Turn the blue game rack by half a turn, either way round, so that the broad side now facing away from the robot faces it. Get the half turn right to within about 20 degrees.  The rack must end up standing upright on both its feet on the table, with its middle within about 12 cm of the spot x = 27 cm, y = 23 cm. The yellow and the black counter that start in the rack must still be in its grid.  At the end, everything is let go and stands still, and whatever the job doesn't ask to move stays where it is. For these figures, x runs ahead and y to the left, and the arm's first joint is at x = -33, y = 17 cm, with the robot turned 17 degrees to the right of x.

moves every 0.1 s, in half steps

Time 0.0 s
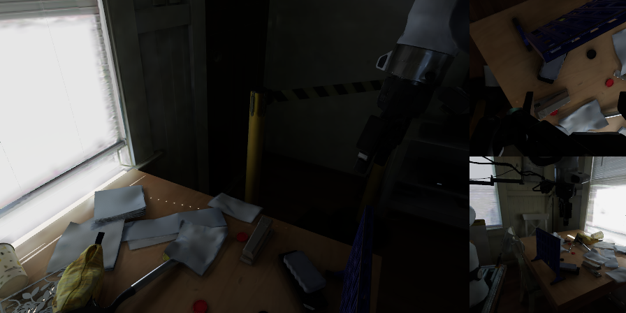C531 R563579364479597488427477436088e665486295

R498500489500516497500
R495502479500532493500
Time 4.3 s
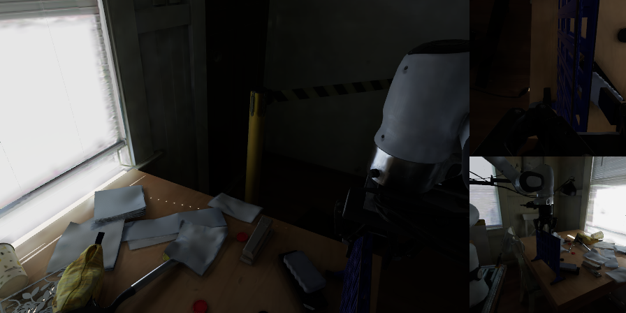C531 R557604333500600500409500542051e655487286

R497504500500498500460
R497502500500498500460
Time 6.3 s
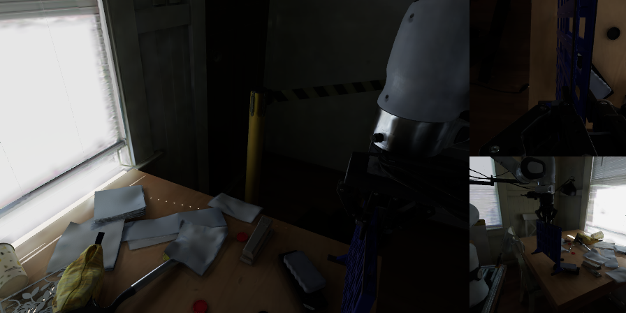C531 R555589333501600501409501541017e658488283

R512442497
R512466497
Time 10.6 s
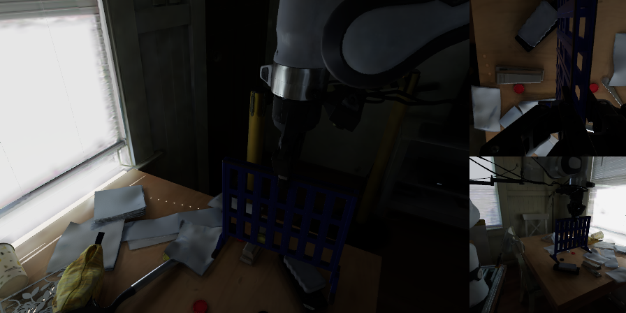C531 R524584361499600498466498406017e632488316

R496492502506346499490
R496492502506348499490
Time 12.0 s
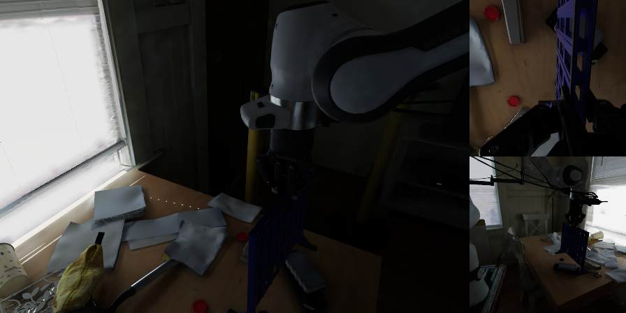C531 R526597361502600497583497445017e629490321

R487530501508498503490
R486524499506498505490
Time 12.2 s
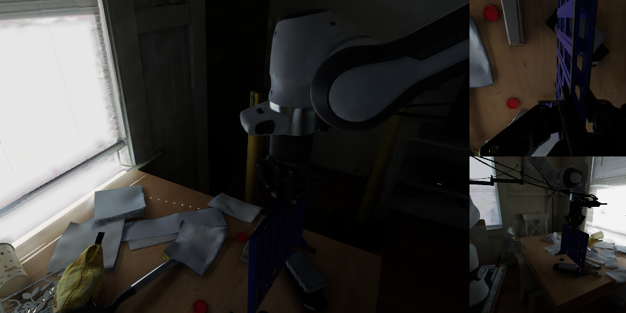C531 R526600361502600497584497445017e628491322

R486520499506500505490
R486520499508500506490
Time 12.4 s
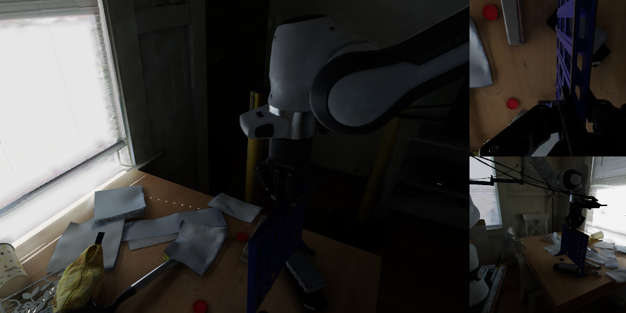C531 R525601361501600496584497445017e628491322

R487520501509500504490
R488522499508500503490
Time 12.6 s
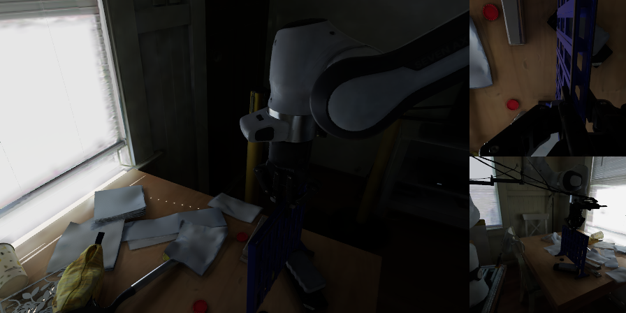C531 R525603361501600497584497446017e627491323

R488516499508500503490
R488510499508500503490
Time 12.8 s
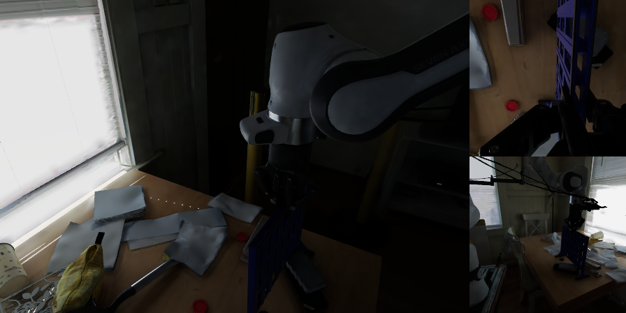C531 R525603362501600497584497446017e627491323

R488506499508502503490
R488506499508502503490
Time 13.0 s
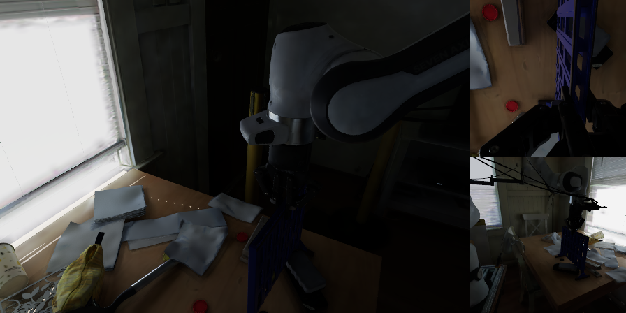C531 R525604362501600497584497446017e627491323

R488506499506502505490
R488506499506502505490
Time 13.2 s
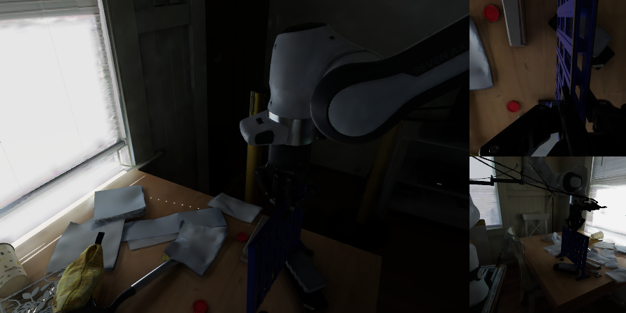C531 R525604362501600498584498446017e627491323

R490504497505502504490
R492502494
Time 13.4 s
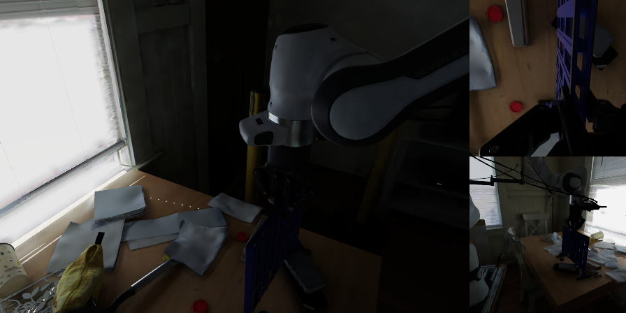C531 R524604362500600499584500445017e627491323

R495502494
R498502496
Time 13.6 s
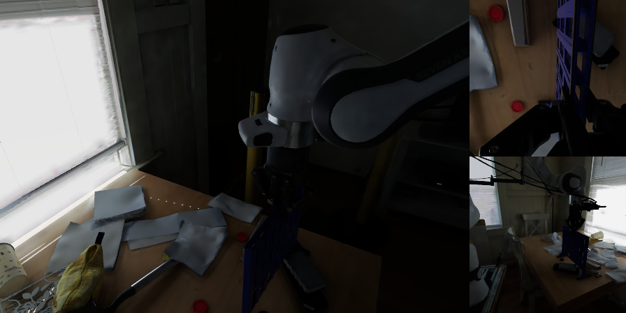C531 R524604362499600500583500445017e627491323

hold
hold
hold
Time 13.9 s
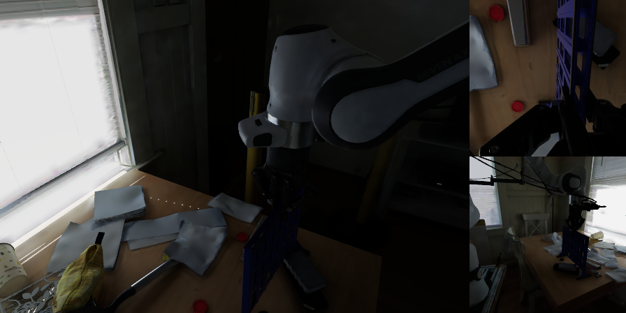C531 R524604362499600500583500445017e627491323

R501502498500500500531
R501502498500500500531
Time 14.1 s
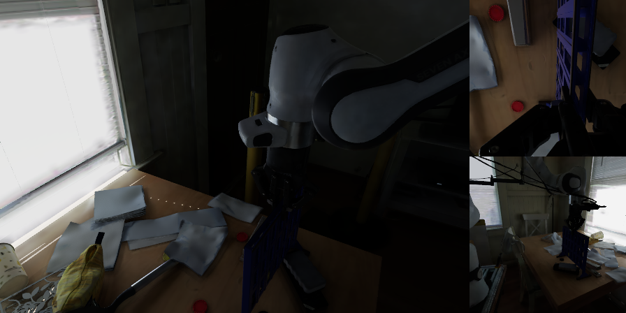C531 R524604362499600500583501445022e627491323

R501502498500500500530
R502500501500500500521
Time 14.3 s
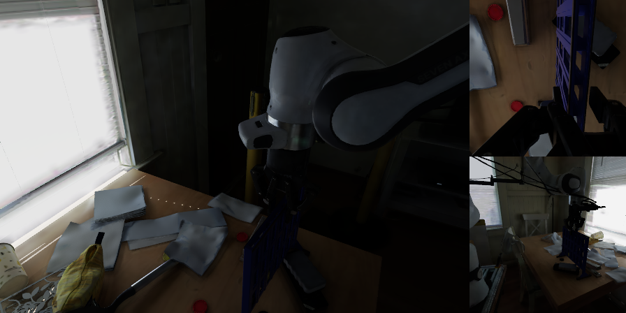C531 R524605361499600500584500445040e627491323

R500496503500500500512
R500496503
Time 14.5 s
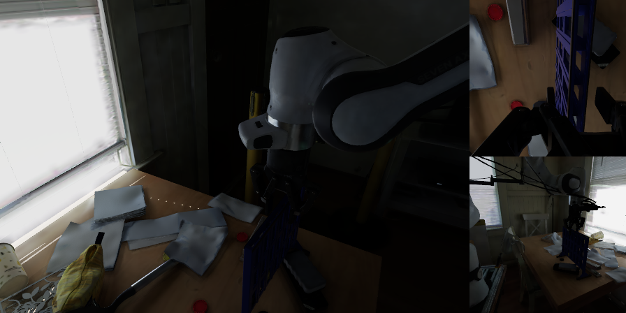C531 R524605361499600500584500445048e627491323

R500496503
R500496503
R500496503
R500496503
R500496503
R500496503
R500496503
